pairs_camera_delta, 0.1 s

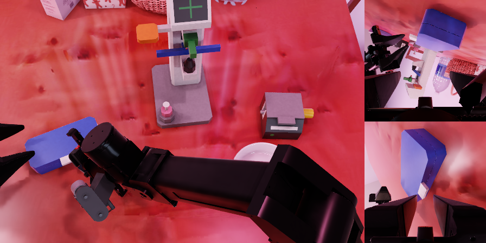R -211 81 710, -72 1 69, 45 77 46, 27. L -311 39 679, 85 -26 46, -52 -54 66, 87. Camera 711, 0 -48 -88

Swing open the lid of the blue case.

R: position x=-4 y=-2 z=+1 rotation rx=-0.4 ry=-0.8 rz=+0.7 grip=-1 | L: position x=-23 y=+19 z=+6 rotation rx=+4.3 ry=-2.4 rz=+5.3 grip=+1
